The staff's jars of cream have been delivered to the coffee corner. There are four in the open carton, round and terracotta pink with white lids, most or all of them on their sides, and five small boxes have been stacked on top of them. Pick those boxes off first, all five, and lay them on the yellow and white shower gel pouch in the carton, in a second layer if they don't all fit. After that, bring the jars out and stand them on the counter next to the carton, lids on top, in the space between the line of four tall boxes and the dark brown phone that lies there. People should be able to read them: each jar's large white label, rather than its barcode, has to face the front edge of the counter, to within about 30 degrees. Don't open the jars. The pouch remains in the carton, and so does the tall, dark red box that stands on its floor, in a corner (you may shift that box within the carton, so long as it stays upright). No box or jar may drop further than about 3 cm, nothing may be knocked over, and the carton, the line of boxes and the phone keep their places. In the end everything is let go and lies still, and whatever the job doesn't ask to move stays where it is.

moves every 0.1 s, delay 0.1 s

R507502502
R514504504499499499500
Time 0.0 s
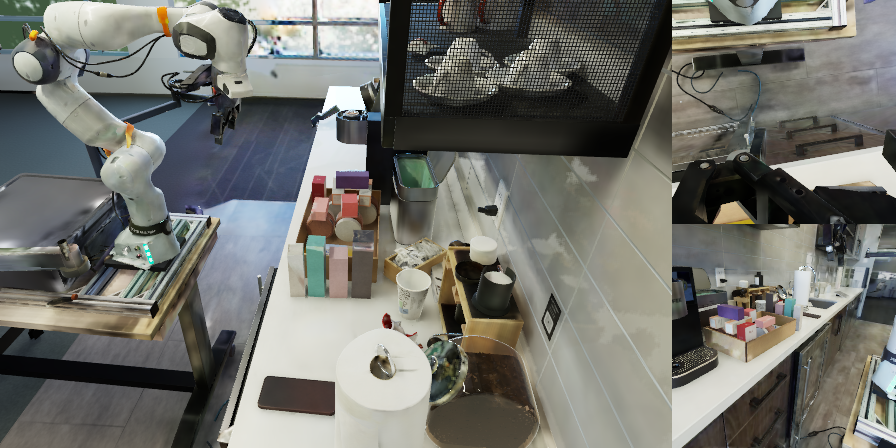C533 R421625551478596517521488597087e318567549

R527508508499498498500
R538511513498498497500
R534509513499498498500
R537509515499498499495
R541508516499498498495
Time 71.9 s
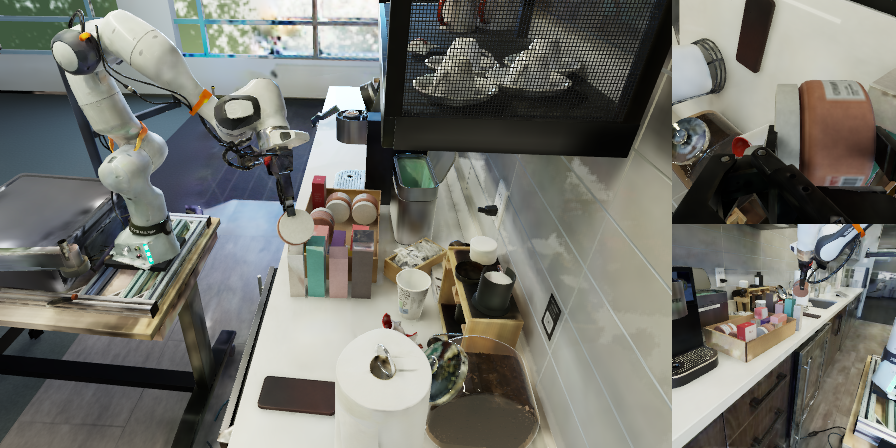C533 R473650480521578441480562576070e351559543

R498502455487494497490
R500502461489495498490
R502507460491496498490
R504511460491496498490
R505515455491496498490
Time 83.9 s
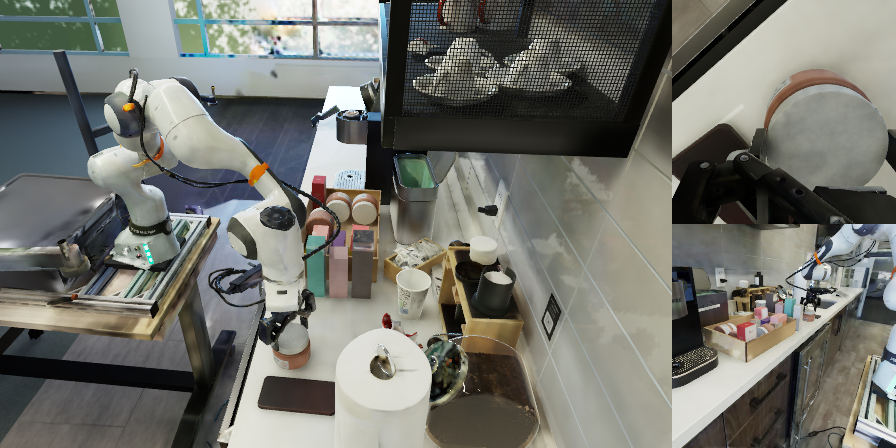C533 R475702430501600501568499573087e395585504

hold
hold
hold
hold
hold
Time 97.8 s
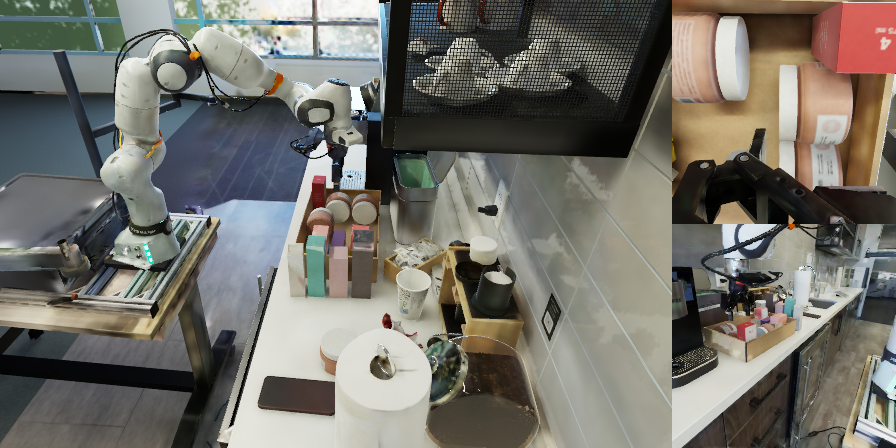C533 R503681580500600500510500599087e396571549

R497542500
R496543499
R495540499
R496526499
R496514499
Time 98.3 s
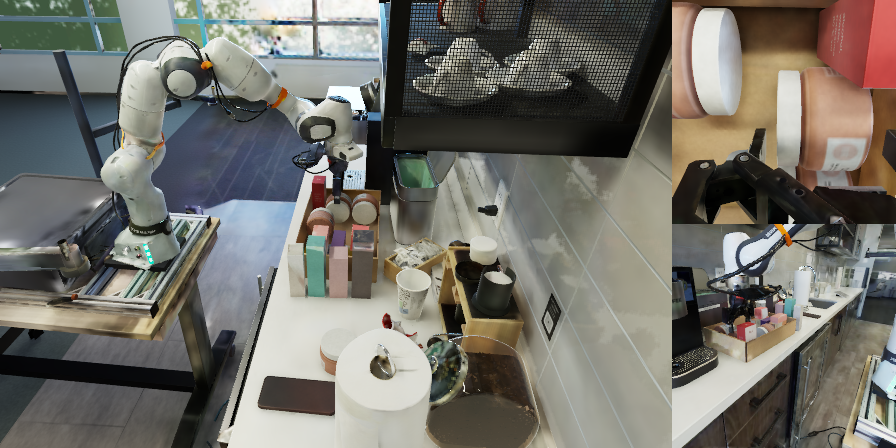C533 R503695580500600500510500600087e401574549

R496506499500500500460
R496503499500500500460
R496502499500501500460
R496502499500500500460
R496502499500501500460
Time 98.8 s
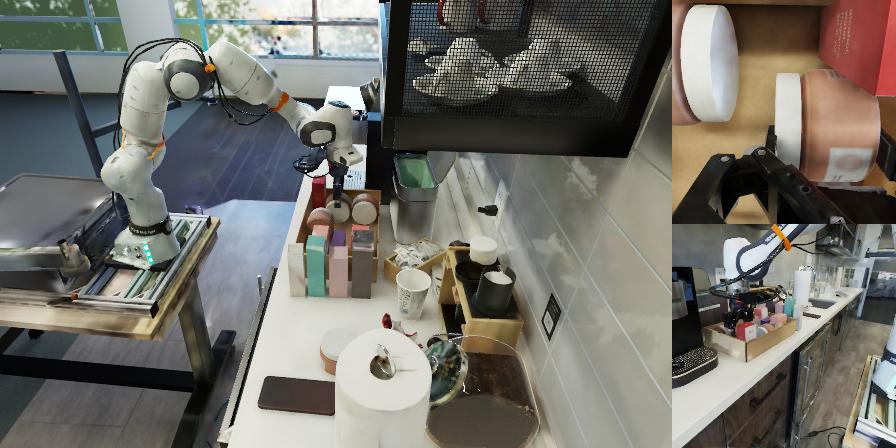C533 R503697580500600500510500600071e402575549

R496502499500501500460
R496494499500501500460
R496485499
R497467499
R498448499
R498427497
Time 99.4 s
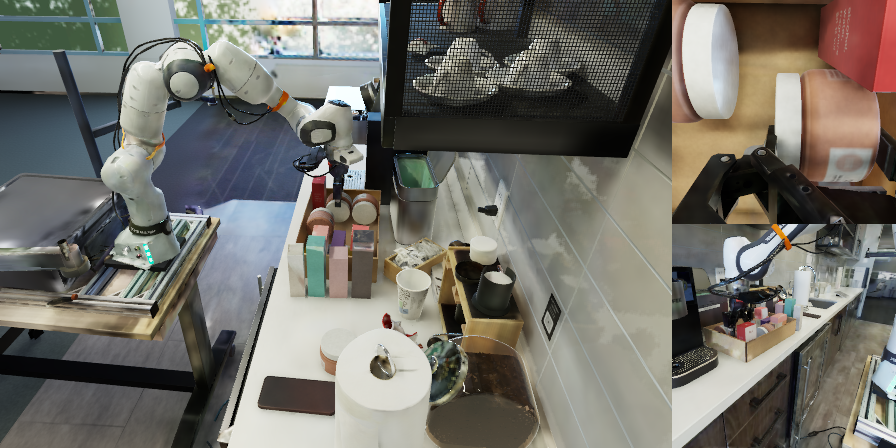C533 R504695580500600500510500600070e401575549

R496413497500500501490
R490413485497497500490
R484419473495494500490
R479438464493493500490
R477455456492493500490
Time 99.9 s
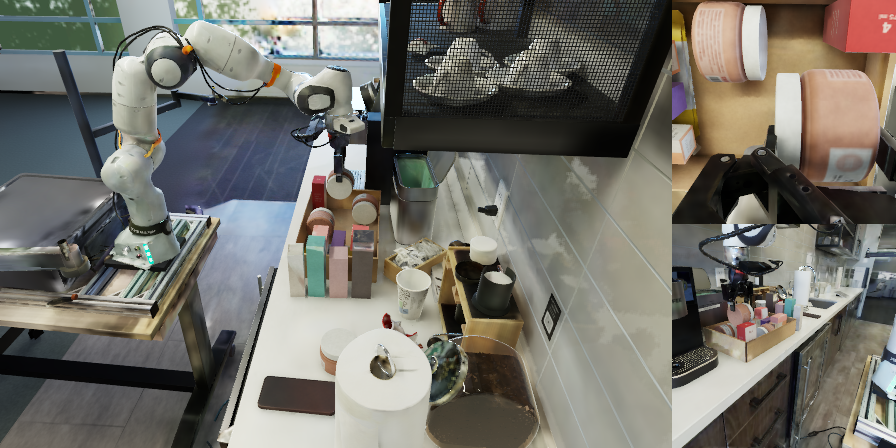C533 R504669576503600495509505599070e391568549

R476468453491493500490
R478480462493494501490
R476481462492493501490
R475480460491493500490
R474476456490492500490
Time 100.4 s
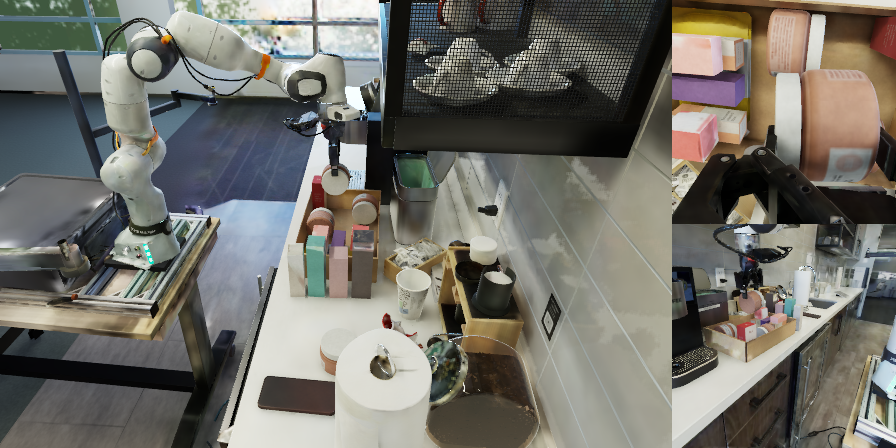C533 R500659562505599486503514599070e382564548

R476478463492494500490
R475478462492494500490
R474478460492493500490
R473477455491493500490
R476480463493494500490
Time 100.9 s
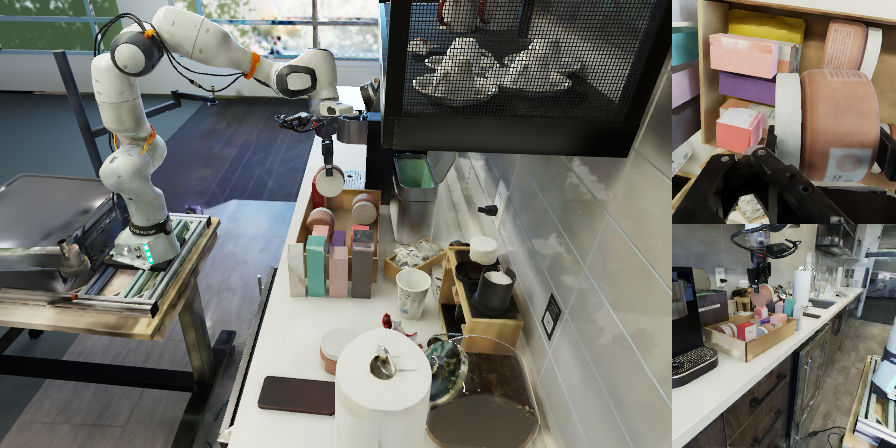C533 R496653548507597476497524597070e375562548

R476481462493494500490
R476481461493494499490
R475481456492493499490
R478484464494494499490
R479485462495495499490
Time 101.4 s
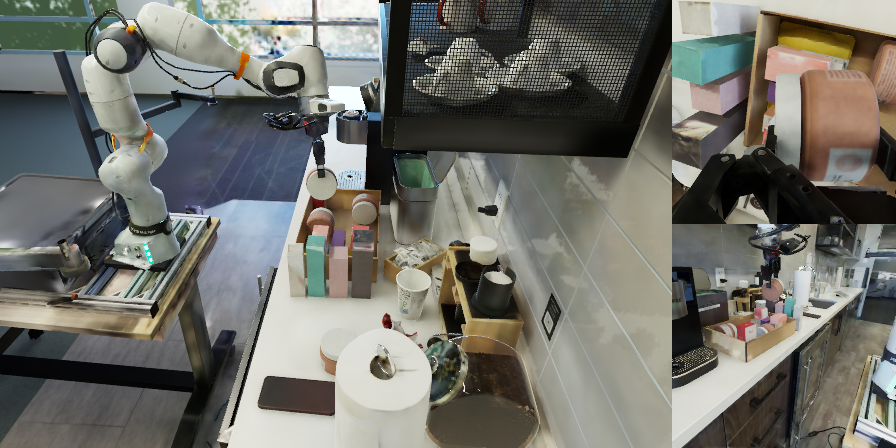C533 R490648534509594468493532594070e367560548

R479486461495495499490
R478486456495494498490
R481488463496495498490
R480490462497496499490
R479491461497496499490
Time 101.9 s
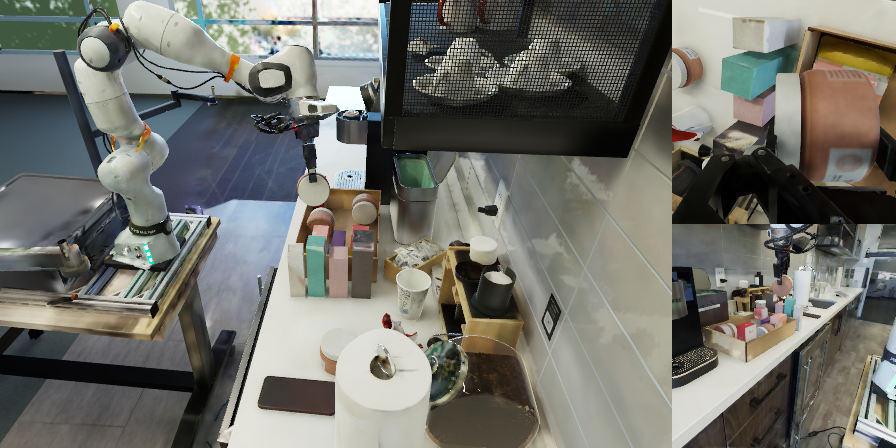C533 R485645520511593464491537593070e360559547

R479491457497496499490
R482492465498496499490
R481493464499497499490
R481495462
R479496457500498500490
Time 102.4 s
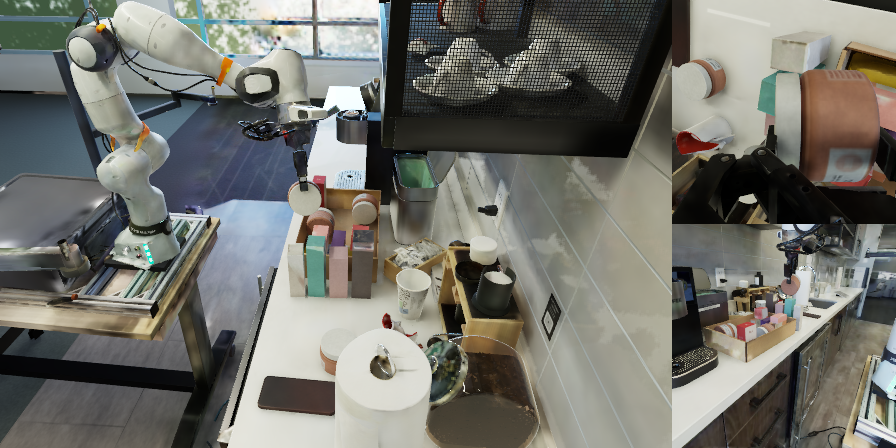C533 R480644506511592463490538592070e356559547

R482496465
R483499464501498500490
R483501464
R482503460502498499490
R485502468
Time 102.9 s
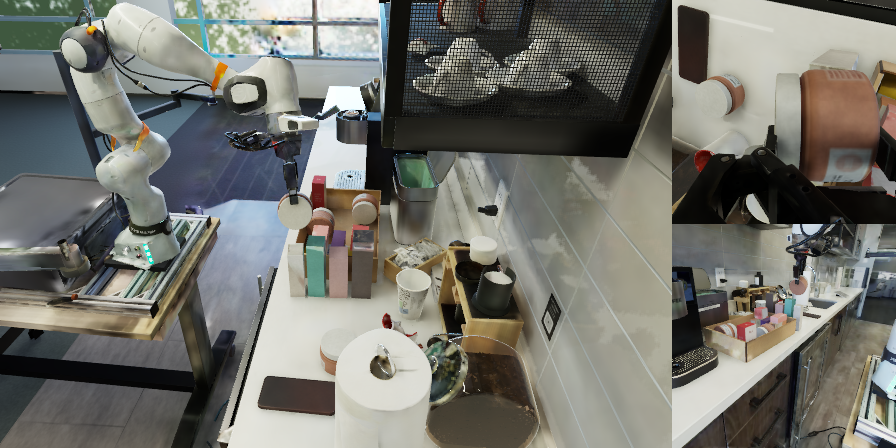C533 R475645491510593464490537592070e354559545

R486505468500498499490
R489509468499497499490
R489513463499496499490
R491511468498496499490
R492514466496495499490
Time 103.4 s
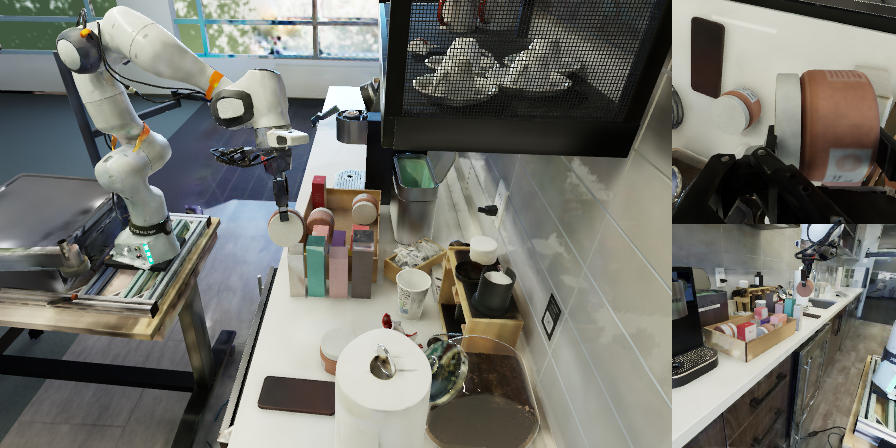C533 R470649477511593465491536593070e355559543

R494517465494494499490
R494521463492493499490
R494518470493494499490
R496521471492493499490
R498523470490492498490
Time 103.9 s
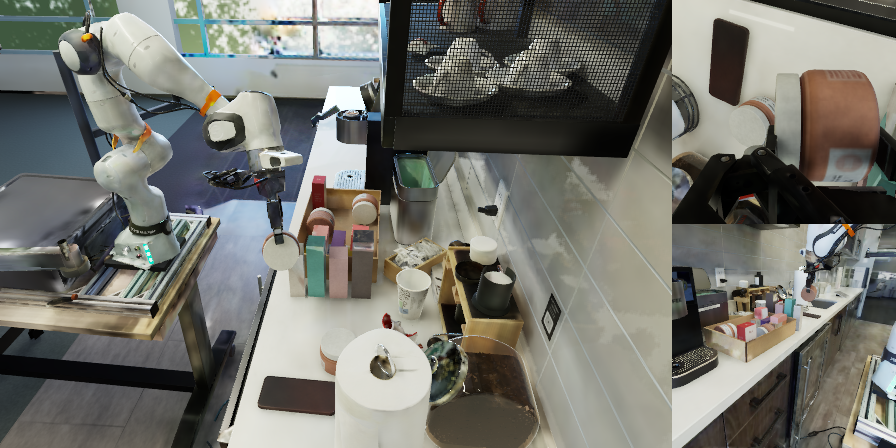C533 R468657465514590459487543589070e358559541

R499527468488492497490
R498523474491494498490
R499526476490494497490
R501527475488492497490
R503530472487491496490
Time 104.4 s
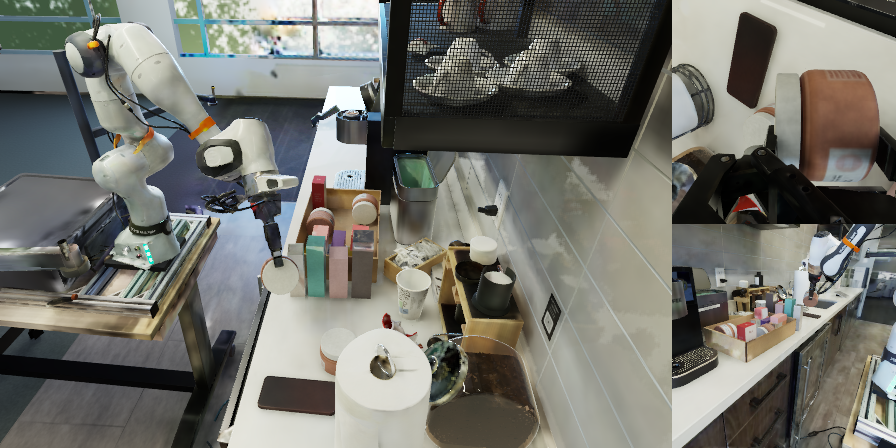C533 R468668455520583448479555581070e365560537

R501523479491494497490
R503525478491494497490
R507522476489494496490
R509515478491495496490
R509520475491494496490
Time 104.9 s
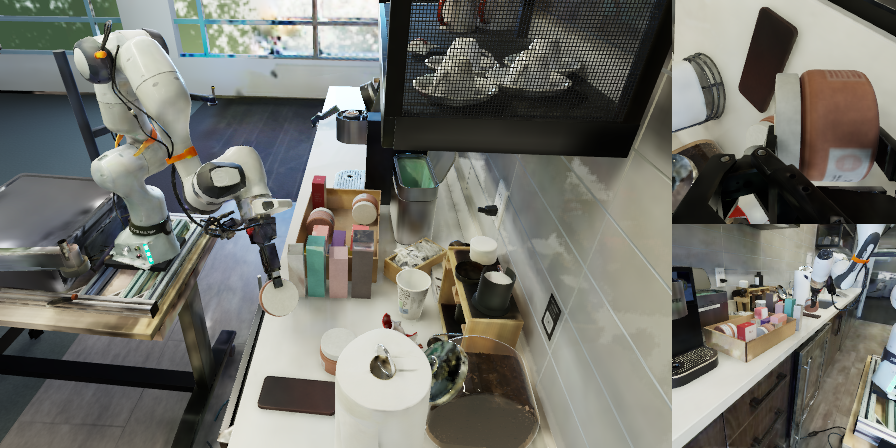C533 R467680448527574439474567570070e373563530

R510513479493496497490
R510515480493495496490
R510516481493496496490
R509516481493496496490
R509514482494497497490
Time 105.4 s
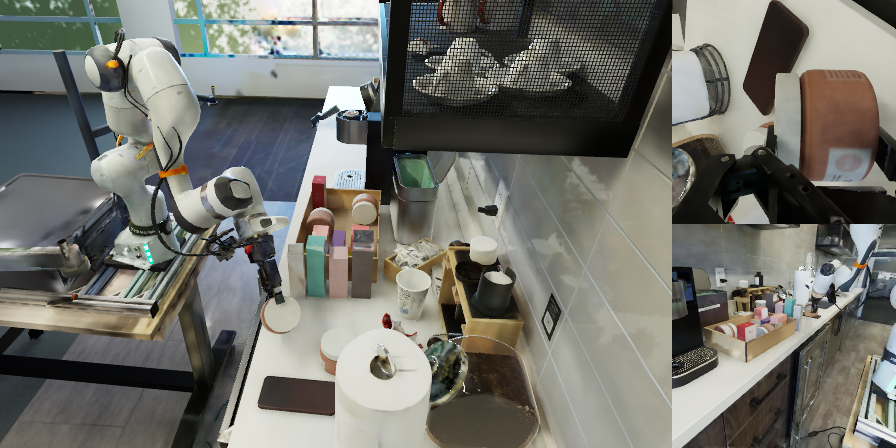C533 R467689443533568435471573561070e381567525

R509511484494497497490
R509504488495498497490
R509502490495499497490
R508500491496499498490
R507500491496499498490
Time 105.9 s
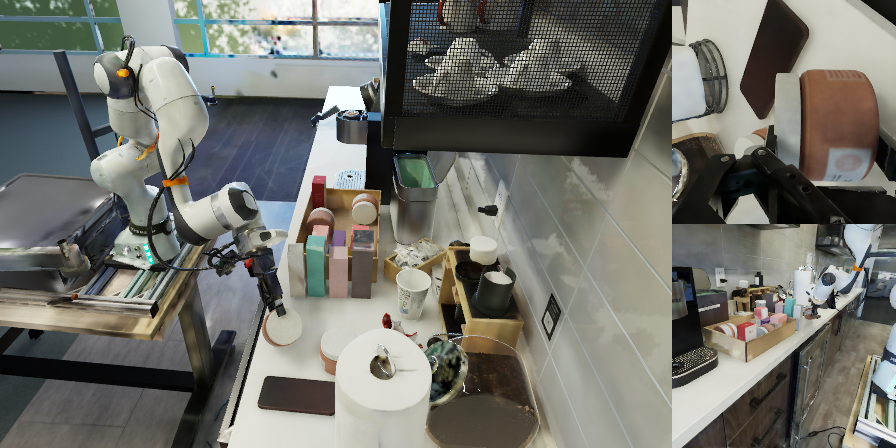C533 R468695440536564433470577557070e386570522

R506500491496499498490
R506501490496499497490
R506500491497500497490
R506498492497500498490
R504497494
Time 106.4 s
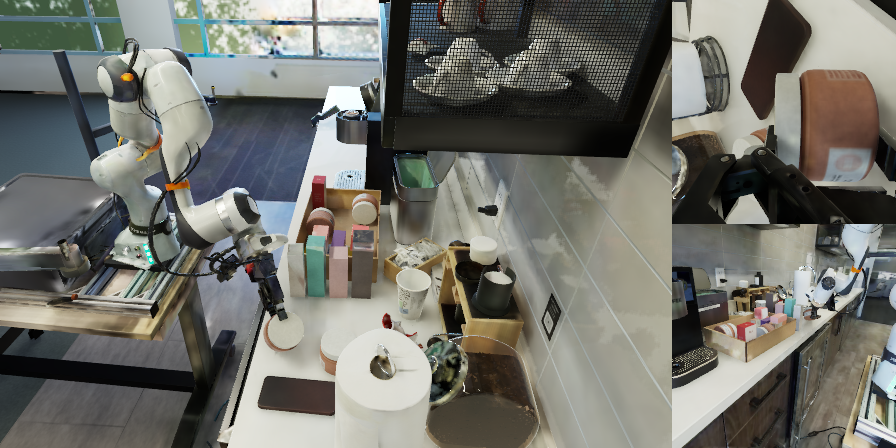C533 R469697438538562431469579554070e388571521

R503497495
R503497496
R503497496
R503497496
R502497497
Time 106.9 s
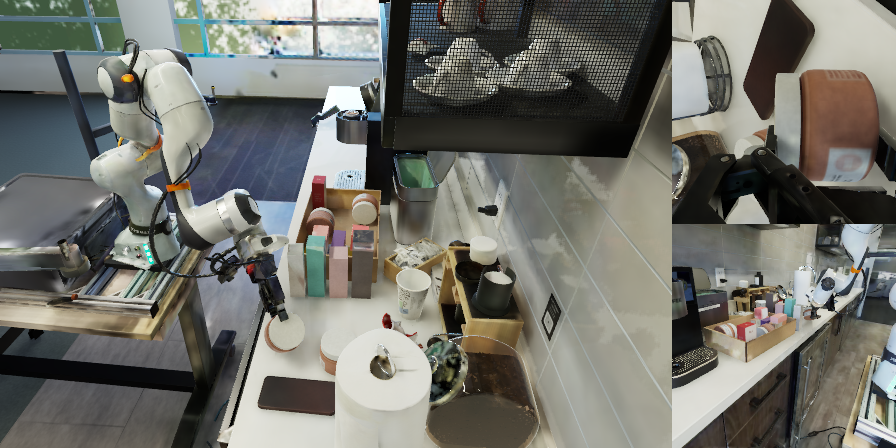C533 R470697438538561431470579553070e388571520

R501497498
R501497499
R501497500
R501498500
hold
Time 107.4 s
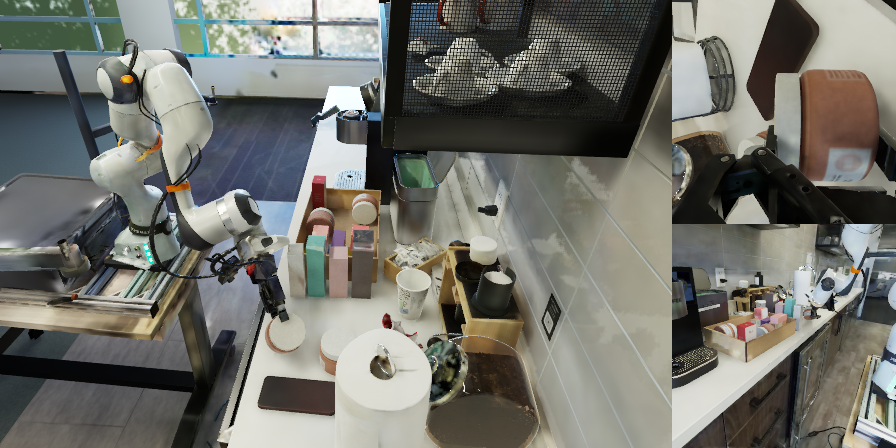C533 R470697437538560430470580553070e388571520

hold
hold
R499499501500500500517
R499499501500500500517
R499499501500500500517
R499500501500500500511
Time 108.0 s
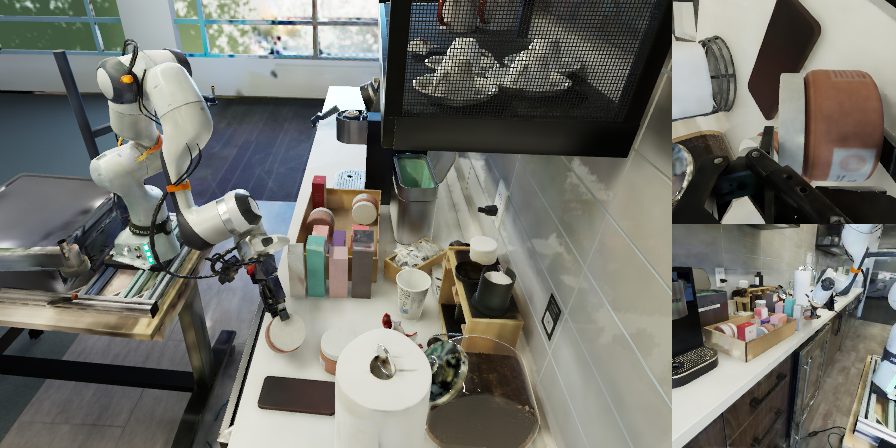C533 R470697437539560430470580552081e388571520

R498501502
R498501502
R498501502
R498501502
R498501502
R498501502
R498501502
R498500502
R497505504
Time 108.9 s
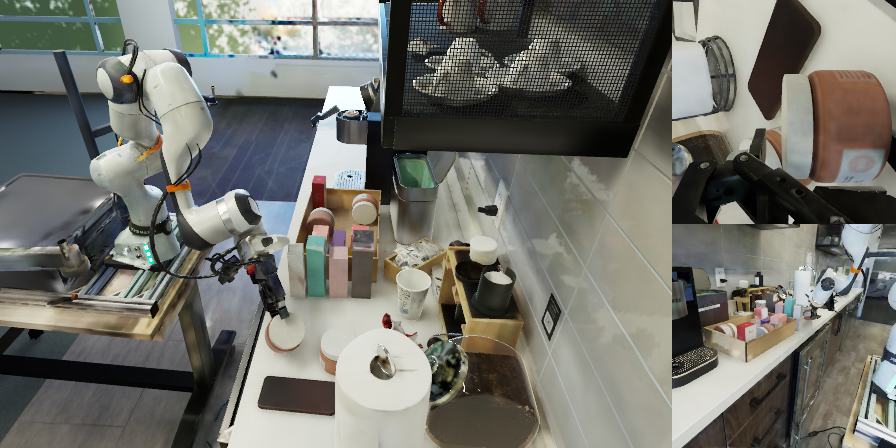C533 R470697437539560430470580552087e388571520

R496509507
R494510512
R492510517
R490506520
R489502523
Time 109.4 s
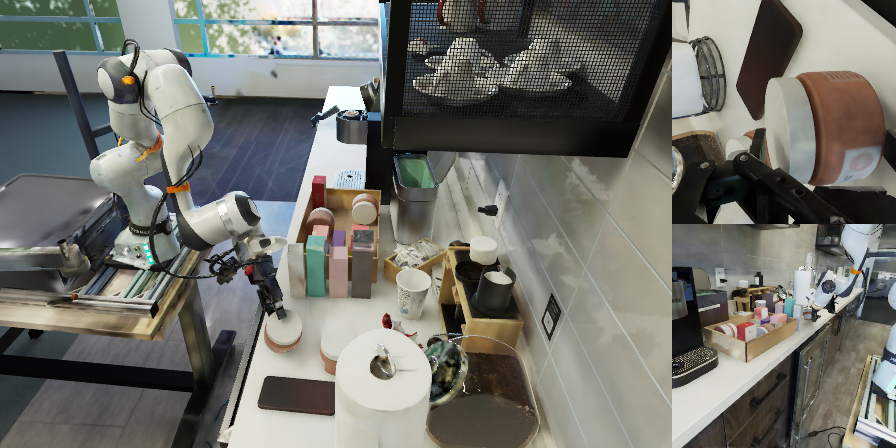C533 R468700440538561431470579553087e388571520

R490497519502503499500
R492495515504506498500
R493493508509511498500
R495493504512515499500
R496494502516517500500
